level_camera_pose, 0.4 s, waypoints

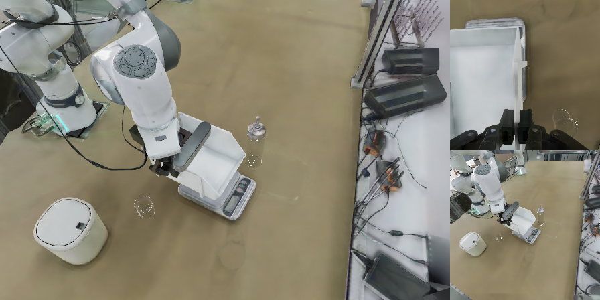R -130 664 455, 5 99 9, -48 10 -87, 3. Camera 836, -1 79 61, 100 1 0
R468666364505599509452510413003

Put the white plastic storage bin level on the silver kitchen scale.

R477670361505599510452511413000
